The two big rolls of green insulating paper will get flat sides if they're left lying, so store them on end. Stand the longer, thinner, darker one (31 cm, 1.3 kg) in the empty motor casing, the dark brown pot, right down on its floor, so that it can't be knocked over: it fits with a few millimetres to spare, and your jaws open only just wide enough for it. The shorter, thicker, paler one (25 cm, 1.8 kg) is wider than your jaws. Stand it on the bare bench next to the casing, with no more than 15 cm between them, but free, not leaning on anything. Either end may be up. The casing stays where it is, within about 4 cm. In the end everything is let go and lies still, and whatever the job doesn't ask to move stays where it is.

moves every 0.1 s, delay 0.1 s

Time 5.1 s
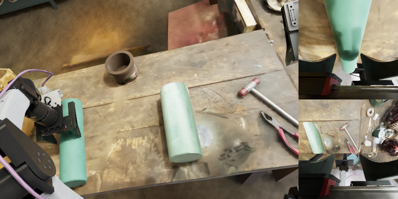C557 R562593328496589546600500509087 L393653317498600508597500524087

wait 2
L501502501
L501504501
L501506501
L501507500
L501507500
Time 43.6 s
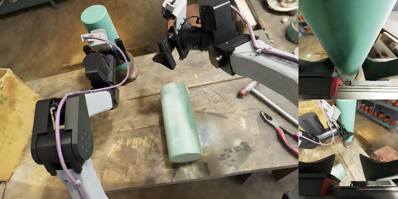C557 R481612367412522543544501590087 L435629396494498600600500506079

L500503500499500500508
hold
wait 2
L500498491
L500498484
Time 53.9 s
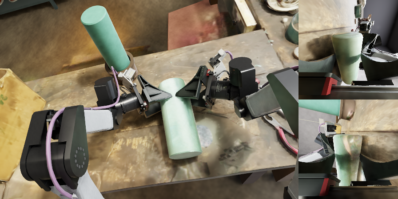C557 R493649345410523536531593518087 L482649344586527544535407490087

R480429495526482508500 L520429497525518495500
R481426495528481508500 L520426497527519495500
R482431492524482508500 L521432494524519495500
R482428492527482508500 L521429495526519495500
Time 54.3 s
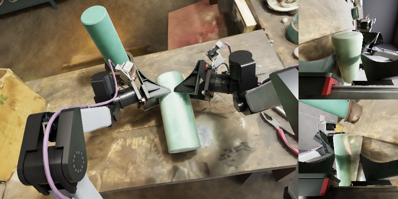C557 R493645348408519536530591529087 L481645347586525545537409480087

R481424493529481508500 L521424495529520496500
R481427491527482507500 L521427493527519496500
R481431489524482507500 L521431491524518495500
R479435480523480506500 L524433486523520496500
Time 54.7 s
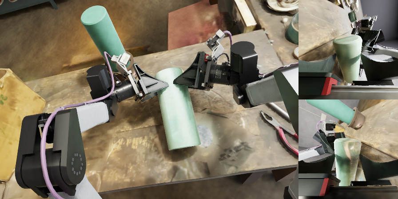C557 R493638353408513537530586542087 L480639351586521547539414468087

R478437479523478506500 L525435486523521497500
R477434479525477505500 L525431487526521498500
R477430478527475504500 L526427486528522499500
R478440472522476504500 L526436482523521498500
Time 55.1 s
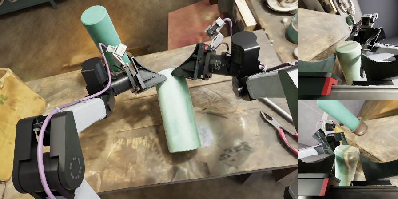C557 R492631357407509535528580554087 L480632353587518547540419456087

R478434477526478504500 L525430486527520499500
R479437477523480504500 L525433485525519498500
R479432480527481504500 L525427488529519500500
R480437478524482504500 L525432485526518499500
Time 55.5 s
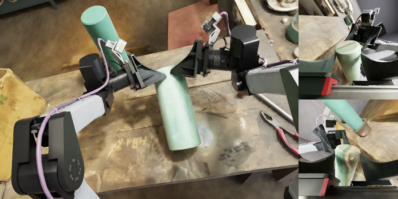C557 R491627358405506531525574562087 L480629354588516546540424449087

R480432479527481504500 L525428487529518500500
R480436478524482504500 L525432485527518500500
R480433479527482503500 L525428487530518501500
R481439477523483503500 L525433485527517500500
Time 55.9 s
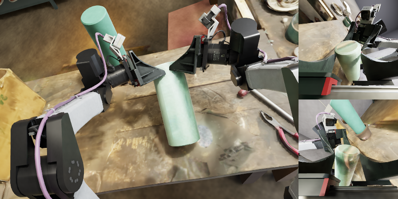C557 R491623359404504529523568569087 L480625356588514545540429443087

R481436477526483502500 L524430487531516501500
R481442475522484502500 L524432487529515501500
R486448479524486501500 L518430489532514502500
R497463491523491500500 L508437493531510503500
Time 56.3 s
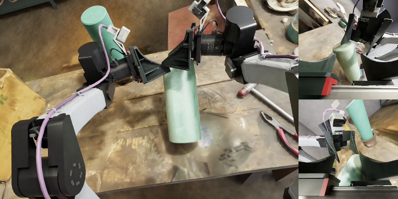C557 R485608355401497516512552584087 L485616355592508538535441427087

R498475497523494498500 L504450497530506504500
R498479499524495498500 L504455498531505505500
R498480500527496498500 L504457498532504505500
R498480501528497498500 L504457498533504505500
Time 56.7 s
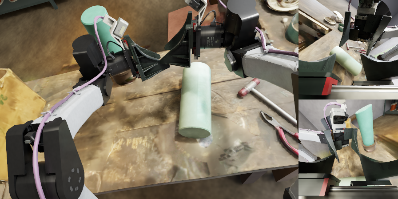C557 R485604355401496509507536593087 L485611356593505537535459416087

R498484500528498498500 L504462497532504505500
R498486500528498498500 L504465495530503505500
R499488499526499498500 L505469493528503505500
R499488499526499498500 L505473491526503505500
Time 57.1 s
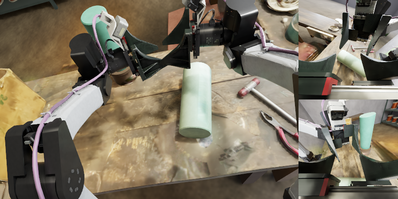C557 R484604355400497506505519598087 L485608358593502537537479409087

R500487499524500499500 L505477489522503504500
R500487499522500500500 L505480488519503503500
R501487498518501500500 L505481488516503502500
R501488498516502500500 L506482488513503502500
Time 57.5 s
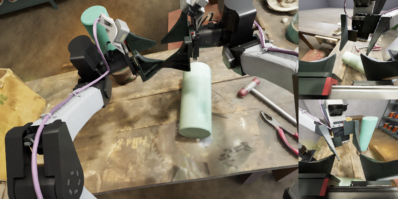C557 R484605355400498502502502600087 L484607359593499537537499407087

R502490500512503501500 L505485489509503502500
R503493501509504501500 L504488490508502501500
R503498502507504501500 L504492490506502501500
R504502503506504501500 L504496491505502501500
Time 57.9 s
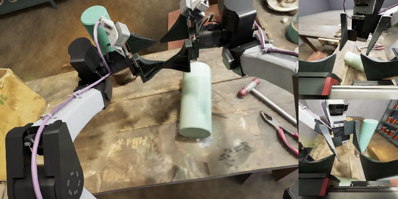C557 R483605355400497501502496600087 L484607359593498537537504407087

R503505504505504501500 L504500492504502501500
R503509504503504500500 L504503492504503500500
R503514505501504500500 L504508493502503500500
R503519506500504500500 L504514494499503500500
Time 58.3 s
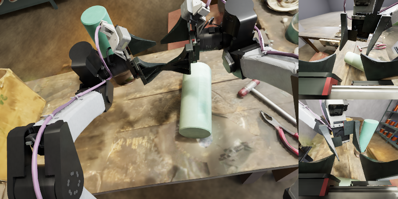C557 R484606354400497501502492600087 L484608358593497538538508408087

R503524507498504499500 L504519495495503501500
R503526507496504498500 L504521495494503500500
R504525507495505498500 L503519495495502500500
R505526507495505498500 L502519494494502500500
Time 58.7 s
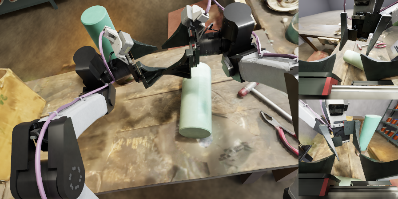C557 R483612354400498501501496600087 L484615358593498538538504408087

R507524510495507498500 L499517496494501500500
R510522512496508498500 L497514498495500500500
R514518517497510499500 L492510502496497500500
R516515519498511499500 L488507504497496500500
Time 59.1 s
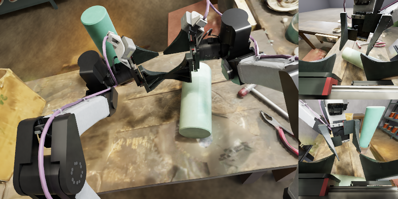C557 R484617354400500502502501600087 L484620358592500539539499408087

R516512519499511499500 L489504504498496500500
R519509519500511499500 L488502504498496500500
R518507516500510499500 L488501503498496500500
R519506515500509499500 L487500503499496500500
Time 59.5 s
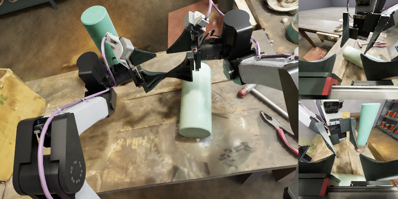C557 R486618358400500508508501600087 L482620359591501542542498409087

R518505513500508499500 L487499503499496500500
R517504509500506499500 L487497502500497500500
R517502505500505500500 L487496500
R515501502500504500500 L489495498
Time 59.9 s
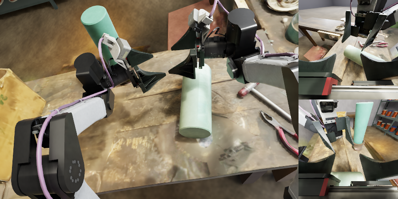C557 R489619360401501512512502599087 L479621359590501544544497410087

R513501501500503500500 L492495498
R510499501 L494494497
R509498501 L495493498
R509498501 L495493498
R509498501 L495492498
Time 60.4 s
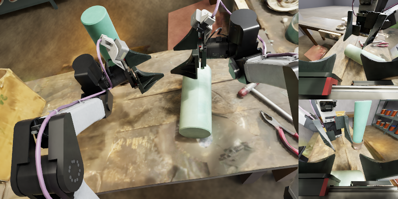C557 R490620361401501514514502599087 L478622359590501545545496411087

R507497500 L495492498
R504495499 L496492498
R502494499 L499492498
R501493499 L500493498
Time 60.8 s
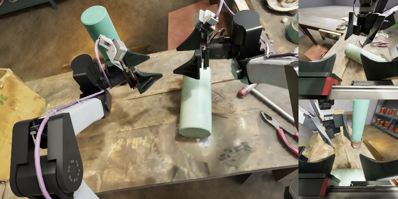C557 R492621361401501515515503599087 L477621359589501545545496411087

R501494499 L500494499
R500496499 L500497499
hold
hold
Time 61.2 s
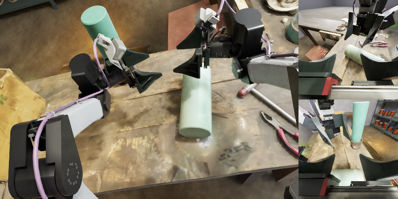C557 R492619361401501515515502599087 L477620359590501545545497411087

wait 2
R503502499496502501500 L501502500496499499500
R507503499493504501500 L502503500492498498500
R512504498486507503500 L504505500487497496500
R515504499481510504500 L506505500484495494500
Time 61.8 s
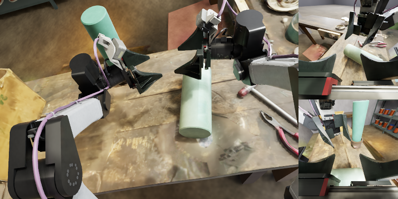C557 R493620360401501517517505598087 L477621358590502544545492411087

R517505499477512505500 L507506501481494492500
R517505499476513505500 L508507501479493492500
R518505500475513505500 L510508501478493492500
R518506500475513506500 L510508502478493492500
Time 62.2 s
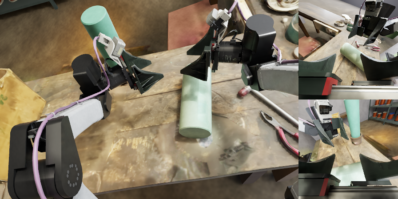C557 R500622359404503529528528592087 L478624357588506548547469418087

R518507500475514506500 L510507502478493492500
R517508500474514506500 L509507502478493491500
R517507500474513506500 L510507502479493491500
R518506500476513506500 L510509502478493491500
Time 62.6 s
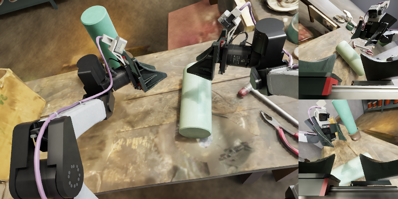C557 R505623358408507538537549579087 L480625357586509551548450428087

R518507500476513505500 L510511501477493492500
R518507500476513505500 L510512501476493492500
R518506500477513505500 L510512502477493492500
R518506500477513506500 L510511502478493492500
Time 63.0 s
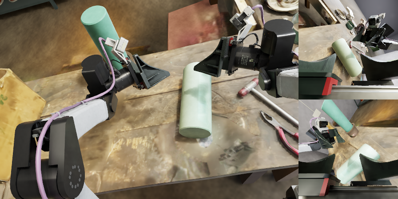C557 R511626357413514547543568559087 L482628356584513553546431444087

R518507499477513506500 L510512502477493492500
R518508499477513505500 L510513502477493492500
R518508498477513505500 L510514503477494492500
R517506499480512505500 L509514503478494492500
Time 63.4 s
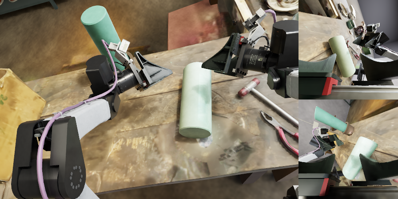C557 R517628356419524554546582533087 L484629355582518554542417464087

R512503501486510504500 L508513504483495494500
R510503501488508503500 L507514505485495495500
R508504500488507503500 L507515505485496496500
R509504501488507503500 L508517504485496497500
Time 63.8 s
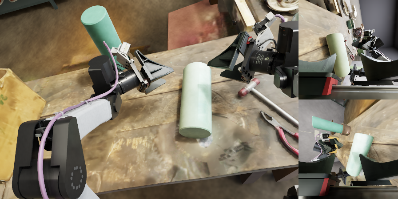C557 R522629355424531557546588514087 L485630355581521555537410479087

R509502502489507502500 L508516505487497497500
R509501502490506502500 L508515506488497497500
R509498504492506502500 L507515506488497497500
R507495506494505502500 L506514506490497498500
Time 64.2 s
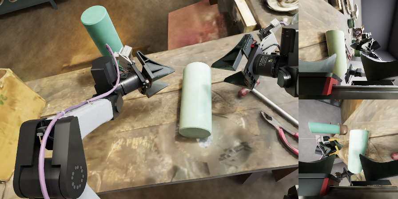C557 R525633353427538557545589497087 L487632354581525554534406493087

R504493507498503501500 L506512507493498499500
R502491508 L505511507495498500500
R502490508 L505511507497499500500
R502490508 L505511507
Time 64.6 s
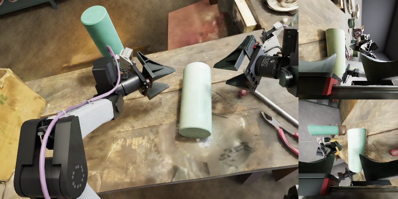C557 R526633353428540557544590493087 L487632354580526554532405497087

R501490508 L505511507
R501492506 L504507507
R500496504 L502500507
R500499502 L501496505
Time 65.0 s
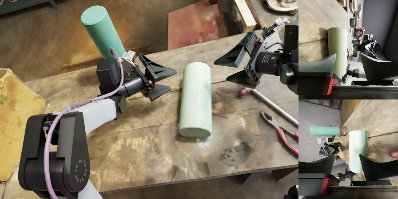C557 R526631355428539558544590494087 L488636355580527553532405500087

L500497503
hold
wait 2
R498511500 L502510501
R496520501 L504519502
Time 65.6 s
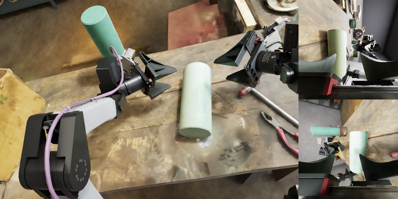C557 R526630355428538559544590495087 L488635356580526554532405498087

R493536500 L506533502
R490554495494500501500 L508541501497499500500
R483564491490500501500 L511544500495499500500
R476563490490499501500 L514545497494499500500
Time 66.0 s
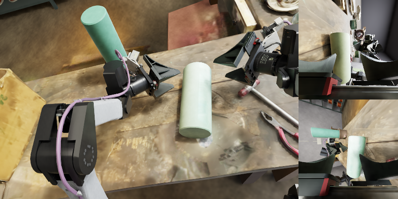C557 R526636359429534562544590501087 L491642359580524555532405494087

R474552490491499500500 L515538495494499501500
R475545490492499500500 L514530495495499501500
R477536490493500500500 L514520495496498501500
R479533490493500500500 L513516494497498500500
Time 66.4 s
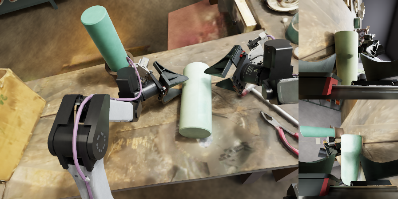C557 R519647359428535560544590500087 L496652359580525554532405496087

R476525484492496502500 L519510486496503499500
R473518479493492503500 L524507477495509498500
R468508475495488505500 L528499471496513496500
R463502471496484507500 L533491466498517494500
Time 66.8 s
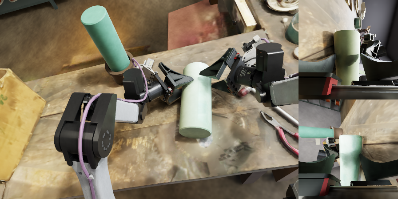C557 R516649360429535561544590499087 L500654359580526554533406496087

R462491471500483507500 L532478466503518493500
R462481471505482508500 L533467466507519492500
R459479471506480508500 L529463467508516492500
R456477470506478507500 L526460467509514491500
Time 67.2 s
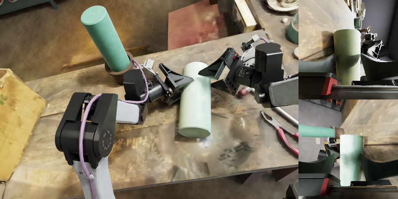C557 R515648360428533562543590502087 L500655359580524556533406494087

R452477470505474507500 L521459468509511491500
R448477469505470507500 L517458469508509492500
R443477469504466508500 L513457471507506492500
R439477468503463510500 L508457472506504493500
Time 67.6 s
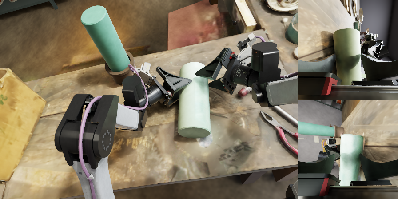C557 R511647360426533558546589507087 L497655358574521564533406493087

R438478466502461511500 L507456473506502492500
R438479463501460511500 L506456474507501492500
R440479461501460511500 L507455475508501492500
R441479458500460511500 L507455476508501492500
